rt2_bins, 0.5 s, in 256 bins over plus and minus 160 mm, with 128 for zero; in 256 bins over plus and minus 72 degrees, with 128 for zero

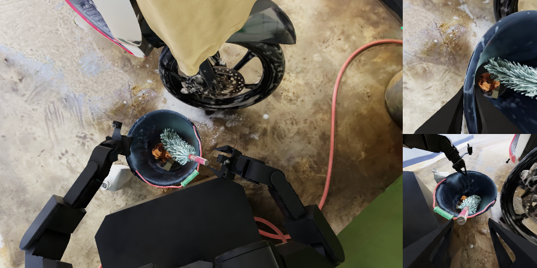R 264 -224 324, 52 66 -54, 78 -62 0, 66. L 462 76 197, 35 -38 -86, -53 -83 15, 16. Camera 245 -178 1155, 14 -4 -99, -33 -95 -1

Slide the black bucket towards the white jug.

0 128 128 128 128 128 128 89 138 134 121 128 128 133 255
